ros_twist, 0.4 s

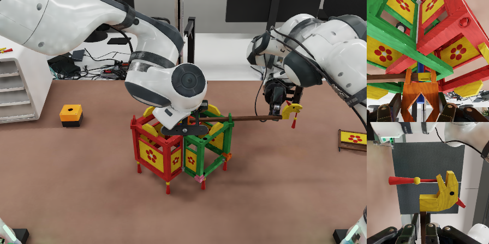R 347 -308 227, -98 22 0, 0 0 100, 10. L 316 -3 267, 70 3 -71, -5 100 0, 56. Camera -502 0 817, 81 -1 -59, 0 -100 1

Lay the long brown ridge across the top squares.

right_twist: {linear: {x: 0.001, y: -0.020, z: 0.001}, angular: {x: 0.00, y: 0.00, z: 0.00}}
right_gripper: {position: 0.000}
left_twist: {linear: {x: 0.002, y: -0.001, z: 0.001}, angular: {x: 0.00, y: 0.00, z: 0.00}}
left_gripper: {position: 0.068}
